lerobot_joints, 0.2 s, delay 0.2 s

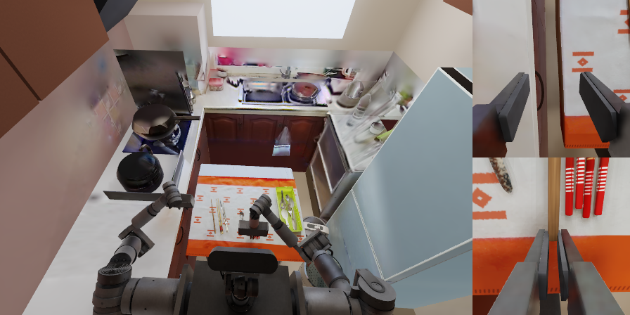R joints 145 -98 -133 -76 36 121 54, 370 -59 46, -1 -1 -100, -3 -100 1, 5. L joints -125 -72 135 -120 -35 121 -59, 473 333 153, 18 1 -98, 0 -100 -1, 36. Camera -110 5 1261, 66 3 -75, 5 -100 0
{"right_j1.pos": 145.3, "right_j2.pos": -97.8, "right_j3.pos": -133.0, "right_j4.pos": -76.5, "right_j5.pos": 35.7, "right_j6.pos": 120.7, "right_j7.pos": 54.4, "right_grip.pos": 7, "left_j1.pos": -125.2, "left_j2.pos": -72.1, "left_j3.pos": 135.2, "left_j4.pos": -119.5, "left_j5.pos": -35.1, "left_j6.pos": 121.0, "left_j7.pos": -59.4, "left_grip.pos": 46}

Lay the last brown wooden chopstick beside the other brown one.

{"right_j1.pos": 146.1, "right_j2.pos": -101.2, "right_j3.pos": -132.4, "right_j4.pos": -71.1, "right_j5.pos": 36.8, "right_j6.pos": 114.9, "right_j7.pos": 52.0, "right_grip.pos": 0, "left_j1.pos": -125.2, "left_j2.pos": -72.1, "left_j3.pos": 135.2, "left_j4.pos": -119.5, "left_j5.pos": -35.1, "left_j6.pos": 121.0, "left_j7.pos": -59.4, "left_grip.pos": 45}
